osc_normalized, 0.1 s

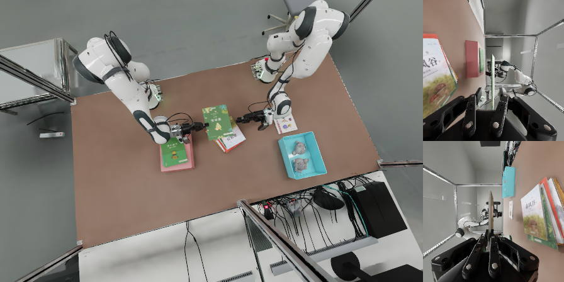R 395 -118 240, 4 100 0, 1 0 -100, 6. L 410 97 237, -4 -100 0, 0 0 100, 46. Camera 696 -162 1167, -20 5 -98, 24 97 0

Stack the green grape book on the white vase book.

[0.001, -0.002, 0.000, 0.000, 0.000, 0.000, 1.00, 0.000, 0.000, 0.000, 0.000, 0.000, 0.000, -0.04]
